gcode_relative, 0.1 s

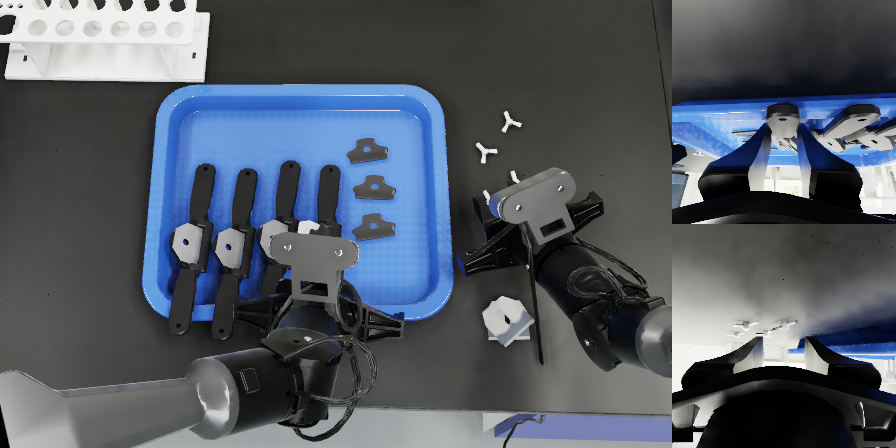R 334 -180 30, 77 33 -54, -41 91 -5, 37. L 226 20 41, 62 -7 -78, 9 100 -2, 23. Camera -3 0 846, 35 0 -94, 1 -100 0

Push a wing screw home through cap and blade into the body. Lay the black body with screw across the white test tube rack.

T1 G91 G1 X0.0 Y-0.1 Z-1.9 A0.1 B-0.1 C0.2 S37.9
T2 G91 G1 X0.0 Y0.0 Z0.0 A0.0 B0.0 C0.0 S0.0
